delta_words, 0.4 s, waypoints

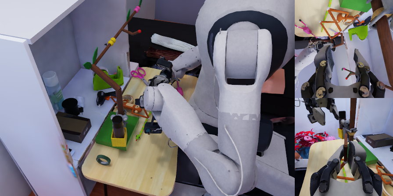R 9 801 899, -53 -17 -83, -84 2 54, 8. L -13 759 770, -22 73 65, -98 -16 -15, 47. Camera 957, 0 69 73, 100 0 0

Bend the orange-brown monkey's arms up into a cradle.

R left 2 down 1 away 1 tipaway 1 ccw 1 tipleft 1 close 8 L right 0 tipaway 0 open 1
